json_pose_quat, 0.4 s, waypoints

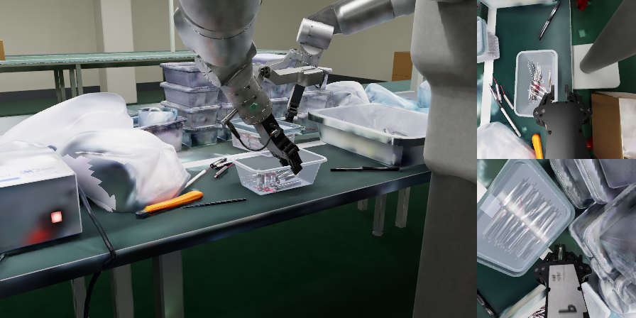R 575 -49 54, 33 8 -94, 76 -62 21, 10. L 244 205 68, 11 -62 -78, -99 -1 -13, 26. Camera -383 718 315, 81 -52 -28, -54 -84 0
{"right": {"position": [0.575, -0.049, 0.054], "rotation": [0.039, 0.883, 0.436, 0.167], "gripper": 0.010}, "left": {"position": [0.244, 0.205, 0.068], "rotation": [0.186, 0.653, -0.680, 0.276], "gripper": 0.026}}

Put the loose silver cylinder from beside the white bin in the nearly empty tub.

{"right": {"position": [0.566, -0.024, 0.109], "rotation": [-0.009, 0.831, 0.451, 0.324], "gripper": 0.000}, "left": {"position": [0.307, 0.255, 0.108], "rotation": [0.168, 0.769, -0.595, 0.160]}}
